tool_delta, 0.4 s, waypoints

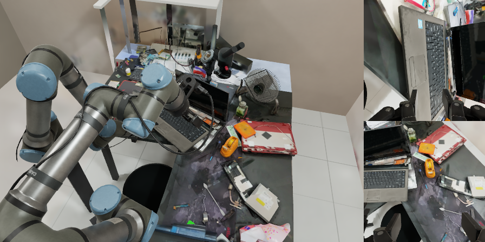R 32 684 641, 35 88 33, 69 0 -73, 88. L -142 1004 882, 59 58 56, 45 -81 37, 41. Camera 1112, 0 73 68, 100 0 0

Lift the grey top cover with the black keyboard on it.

L487481517499501495499
